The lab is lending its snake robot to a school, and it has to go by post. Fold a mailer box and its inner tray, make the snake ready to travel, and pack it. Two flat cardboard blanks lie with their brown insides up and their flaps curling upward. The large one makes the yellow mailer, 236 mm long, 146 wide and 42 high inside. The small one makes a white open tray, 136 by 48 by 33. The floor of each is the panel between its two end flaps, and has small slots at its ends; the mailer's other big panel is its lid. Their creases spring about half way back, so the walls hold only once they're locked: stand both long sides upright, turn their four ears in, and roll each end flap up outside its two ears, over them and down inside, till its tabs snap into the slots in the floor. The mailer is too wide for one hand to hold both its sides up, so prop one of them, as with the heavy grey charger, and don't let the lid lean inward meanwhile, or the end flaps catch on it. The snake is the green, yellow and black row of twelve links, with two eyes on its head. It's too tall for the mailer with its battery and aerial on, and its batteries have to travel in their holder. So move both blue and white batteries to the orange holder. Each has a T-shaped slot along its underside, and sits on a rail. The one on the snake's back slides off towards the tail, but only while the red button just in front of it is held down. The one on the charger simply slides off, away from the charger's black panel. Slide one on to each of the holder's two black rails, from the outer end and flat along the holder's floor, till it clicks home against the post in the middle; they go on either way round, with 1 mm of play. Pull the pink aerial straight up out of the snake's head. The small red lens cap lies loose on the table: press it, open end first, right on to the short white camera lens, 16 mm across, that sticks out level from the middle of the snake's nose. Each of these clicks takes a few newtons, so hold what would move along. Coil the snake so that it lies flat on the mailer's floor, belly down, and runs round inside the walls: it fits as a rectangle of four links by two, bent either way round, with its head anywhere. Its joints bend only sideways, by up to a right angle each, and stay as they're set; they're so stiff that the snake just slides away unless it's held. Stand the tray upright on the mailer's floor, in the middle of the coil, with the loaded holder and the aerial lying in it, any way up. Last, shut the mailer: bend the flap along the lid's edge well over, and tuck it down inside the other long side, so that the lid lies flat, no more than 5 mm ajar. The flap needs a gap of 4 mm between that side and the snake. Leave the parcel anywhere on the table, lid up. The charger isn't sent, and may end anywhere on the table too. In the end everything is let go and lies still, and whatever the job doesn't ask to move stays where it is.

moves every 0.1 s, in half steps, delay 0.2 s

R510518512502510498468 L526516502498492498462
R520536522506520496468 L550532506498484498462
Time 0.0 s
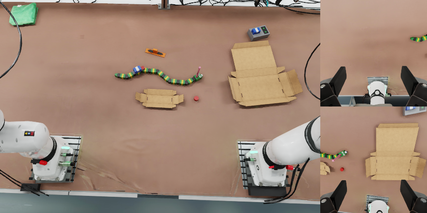C570 R610671423496600491599505509088e625607311 L373658430496599490600503492088e369608321

R530550532508528494470 L576546508496476496463
R526542524506524494487 L566538508498482496479
R528544526506526492500 L568542508498482496495
R530544530508528490500 L570544508498480496500
R532550536510532490500 L580550508498474494500
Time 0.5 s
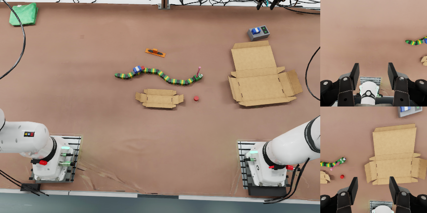C570 R612677427497600494600503499056e625607312 L381664430497599487600503501050e370609322

R526538526506524492500 L562538506498482494500
R528540526506526492500 L564540506498480494500
R530544532508528490500 L568542506498478494500
R534550538510534490500 L578550508498474494500
R526540528508526492500 L562538504498482496500
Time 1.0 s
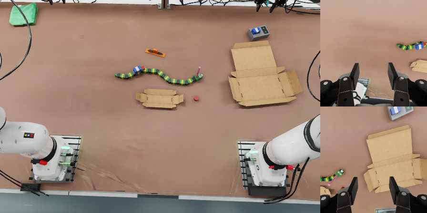C570 R617686433500600499598499483056e625608314 L393673432501599485599501515050e372610325

R528542528506526492500 L564542504498482496500
R530544530508528490500 L570544506498480494500
R534552536510532490500 L578550508498476494500
R526540528508524492500 L562538504498482496500
R528544528508526492500 L564542504498480496500
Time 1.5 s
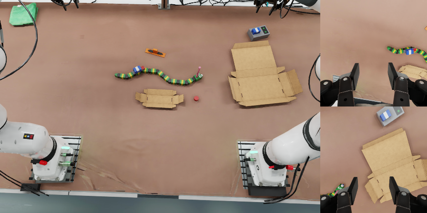C570 R621695439505600503594497466056e624610318 L405682433504599484596500527050e374612328

R530546532508528490500 L568544506498478494500
R534554536510532490500 L576552506498474494500
R526540528508524492500 L560538504498482494500
R528544530508526492500 L562542504496482494500
R530548532508528490500 L568544506496480494500
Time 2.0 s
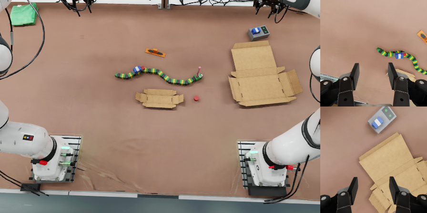C570 R626705444509599506587495452056e624612322 L416691434507598483592500539050e376614331

R534554536510532490500 L576552508496476494500
R526542528508524492500 L560540506498482496500
R526546530508524490500 L564544506498482496500
R526548534508528490500 L568546506498478494500
R530554540510532488500 L576552506498476494500
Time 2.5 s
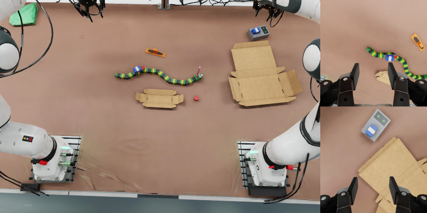C570 R630713448513599508580494440056e623615327 L425699435510598483588499548050e379617335

R524538534508524490500 L558540504498482494500
R524542538508524490500 L562542504496482494500
R524544542508528490500 L566546504496478494500
R528552548510532488500 L576552506496476494500
R522538542508524488500 L560540506498482496500
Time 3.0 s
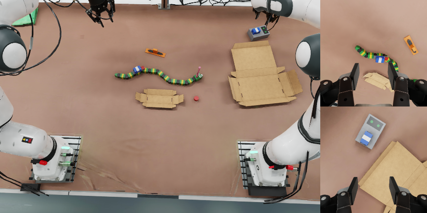C570 R634723453517598509569494428056e621619333 L435708436514597483581499558050e382620338

R524544544508524488500 L564542506498482494500
R526546546510526488500 L568544508498480494500
R530554550512532486500 L576550510496476494500
R524540542510524488500 L560538508496482494500
R524544544508524488500 L564542510496482494500
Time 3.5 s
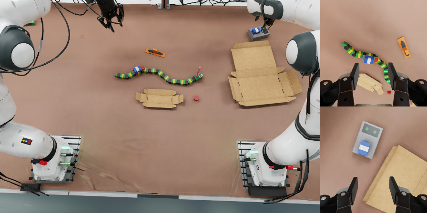C570 R639734458523597510555495416056e619626340 L447719436518597483573498569050e385624342

R526548548510526488500 L568544514498480494500
R530554552510532488500 L578550518498476494500
R524542544510524488500 L564536514498482494500
R524548546510524488500 L568540514496482494500
R524554548510526488500 L570544518496480494500
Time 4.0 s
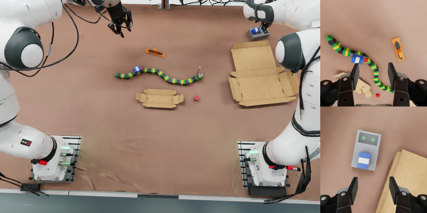C570 R644745464529595509540496409056e617635347 L457729437521596484565499576050e389629346

R526560552512530488500 L578552520496476494500
R520546544510524490500 L564538518498482494500
R512528534508516492500 L568544518498482494500
R502508526506508496500 L570546518498480494500
R498492518504506498500 L576552520496476494500
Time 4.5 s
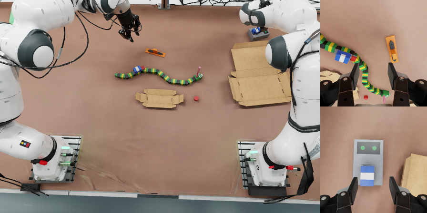C570 R648756469535593508528498404056e616644353 L467739437524596485556499583050e394635349

R498488514504504498500 L562538518498482494500
R498488510 L564544518498482494500
R498494504 L568548520498480494500
L570550520498478494500
R498504498 L560540518498482496500
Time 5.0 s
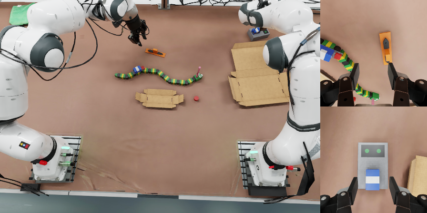C570 R648754471536593510526500404056e615646354 L477748438527595486546500589050e398643352

R500504498 L556538518498484496500
L548530520498486496500
L544526520500488496500
L540522518500488496500
L538518516500490496500
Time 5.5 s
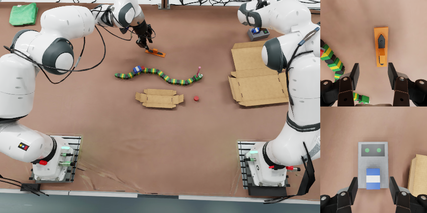C570 R648755471537593510526500403056e615647354 L485757439529595487538501592050e402650354

L534514514500492496500
L530512514500492496500
L528510514500492496500
L528510514500492496500
L528510514500492498500
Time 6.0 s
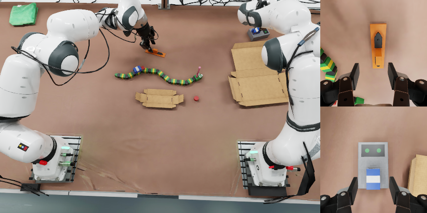C570 R648755471537593509526500403056e615647355 L488761440531594487535501594050e405654355

L524506514500494498500
L522502512
L518498510
L514496510
L512494510
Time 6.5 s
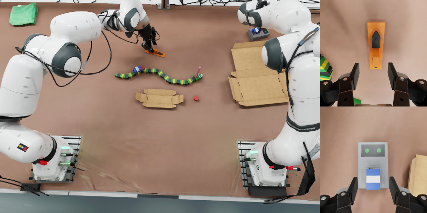C570 R648755471537593509526500403056e615647355 L490762440531594488533501594050e406657356

L510496506
L508498502
L504500500
hold
hold
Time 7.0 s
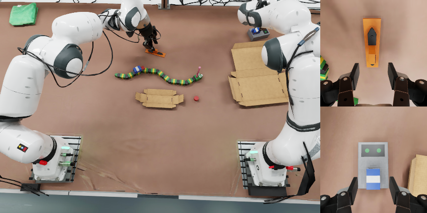C570 R648755471537593509526500403056e615647355 L492762441532594489532500595050e406658356

hold
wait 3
R498516498 L500512494
R494528496500502502500 L500520490
R492536494 L500526488
R494540496 L500530490
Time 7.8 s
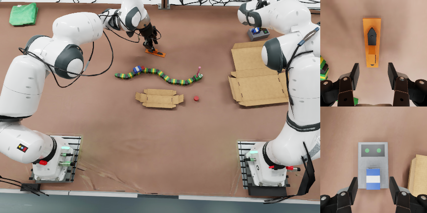C570 R648755471536593509525500403056e614647355 L492763441532594488532501595050e407659356

R494538500 L502530492
R494532504 L502528496
R494528506 L502524498
R494526508 L502522498
R496526508 L502520500
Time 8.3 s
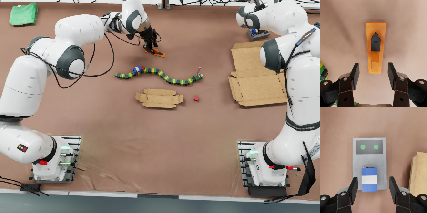C570 R648761469536593507525498403056e614649356 L492768440531594487531503595050e407661356

R496524508 L504520500
R496518510 L504514500
R496514510 L504508500
R496510510 L506504502
R496508510 L506502502
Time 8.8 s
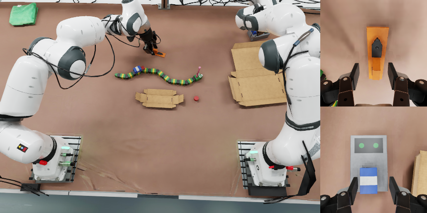C570 R648763469536593507525498403056e614651356 L491771440531594487531503595050e407662357

R496508510 L504502502
R496508510 L504502502
R496508508 L504502500
R498506504
R500504502 L500502496
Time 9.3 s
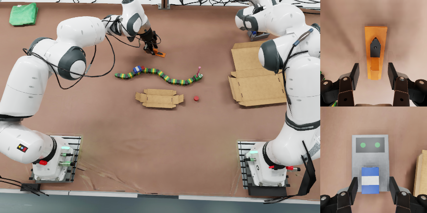C570 R647764470536593509525499403056e614651356 L492770440532594488531501595050e408662357

L498500496
L498500496
L498498496
L498498496
L498496498
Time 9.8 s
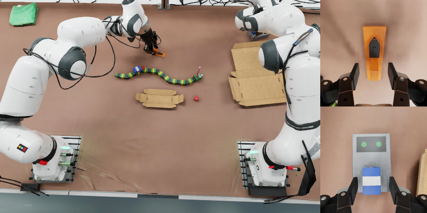C570 R647765470536593509525500403056e614651357 L492771440532594489532501595050e408663357

R500498500498500500460 L498496498498500500460
R500498500498500500460 L498496498498500500460
R500498500498500500460 L498496498498500500460
R500498500498500500463 L498496498498500500467
R502498498498500498471 L498496500498500500482
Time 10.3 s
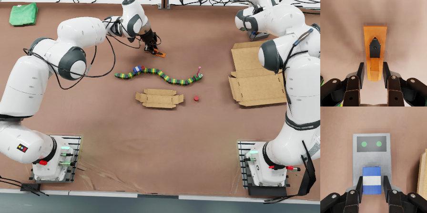C570 R647764471536593510525501403029e614651357 L492771440532594489532501595018e408663357

R502498498498500498471 L496496500498500500487
R502498498498500498471 L498496498498500500487
L498496498498500500487
L500496498
hold
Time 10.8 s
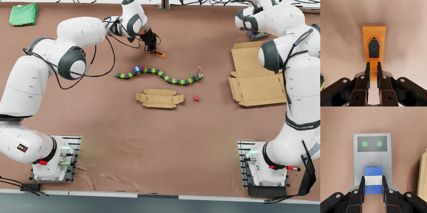C570 R647764471536593509525500403029e614652357 L492771440532594488531501595013e407663357

hold
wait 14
R490498494 L502486500
R476498490 L504472500
R464498488 L514472490500494500490
R452498486 L524474480500490500490
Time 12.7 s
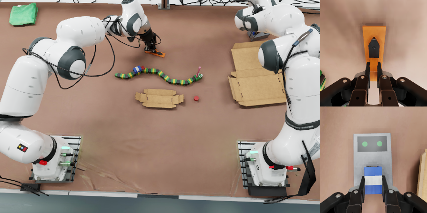C570 R647764470536593509525499403028e613652357 L492770440532594488532502595013e408662356

R440498482 L544486460500482502490
R436498480 L558496444500476502490
R426494476502492504490 L564502438502474504490
R408488471502480506490 L558502438502474504490
R394484465502464508490 L538506454502478504490
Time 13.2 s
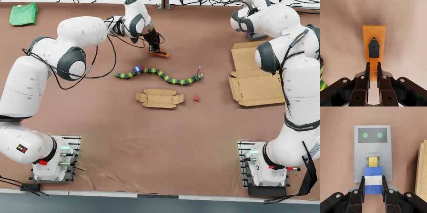C570 R641764469539592508526497403028e610651355 L501767434535593489522503597013e410659354

R384480463502452508490 L520508468504482504490
R384478461500446510490 L502518486504488504490
R386474459500442512490 L492526496504492504490
R390472459500442512490 L488522500502494504490
R400474457500442510490 L490516502504494502490
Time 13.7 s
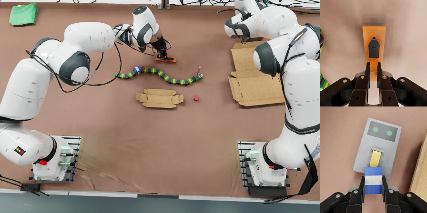C570 R628764465537592515546496411029e606645351 L508769427535593492514503599013e414657350

R410482455498442508490 L496510504504494502490
R414488457498442508490 L498508502
R414490459500442508490 L498506502
R412490459500442510490 L498506502
R412488459500444510490 L498506502
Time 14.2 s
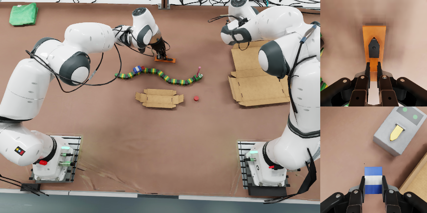C570 R612761460528593525576494435028e605636345 L507770427534594493512503599013e414657350

R412488459500444510490
R412486461500444508490
R414486463500442508490
R416486464500442510490
R416486464500442510490
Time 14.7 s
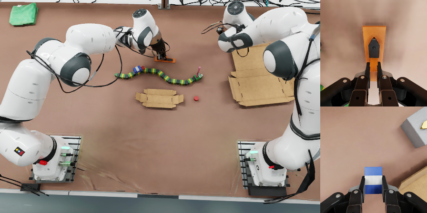C570 R597760454518594530594493466028e607631342 L507771428534594495511502599013e415657350

R418486464502444510490
R418486464502444510490
R418486464502444510490
R416486464502444508490
R418484466502444508490
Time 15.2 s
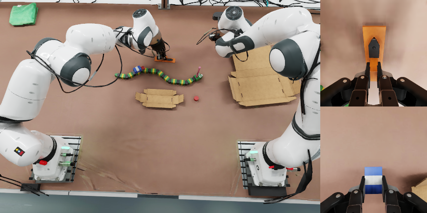C570 R583761448505595532600494500028e609629341 L507771428534594495511501599012e415657350

R418484466502444508490
R418484468502444510490
R418486468502444510490
R418486468502446510490
R418490470502446510490
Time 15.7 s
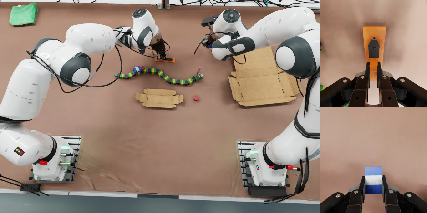C570 R570761443494596529593495536028e613629341 L507771428534594495511501599012e415657350

R416494470502446510490
R416498472502446510490
R414502475500446510490
R414504475500448508490
R412502481500448508490
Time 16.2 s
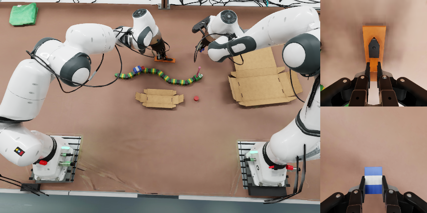C570 R558761437484596524577497563028e617629343 L507771428534594495511501599012e415657350

R410502485500448510490
R408502489500446510490
R410502491500446510490
R412502493500450510490
R418500494500456512490
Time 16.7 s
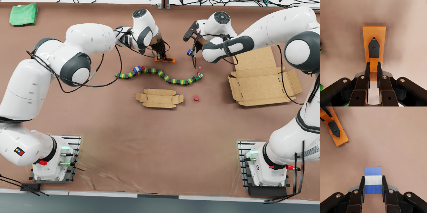C570 R544764429477596514548499588028e619633346 L507771428534594495511501599012e415657350

R426498498500464512490
R444494504500476512490
R452492506502482512490
R456490506502484510490
R456490504500484510490
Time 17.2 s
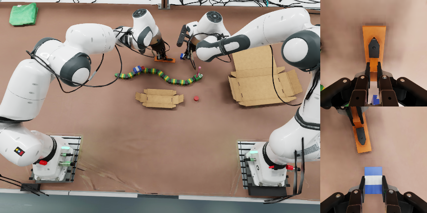C570 R535766426474596507527500596028e619638350 L507771428534594495511501599012e415657350

R454490504500484510490
R454490504500486512490
R454490504500486512490
R456492504500486512490
R460490506500490512490
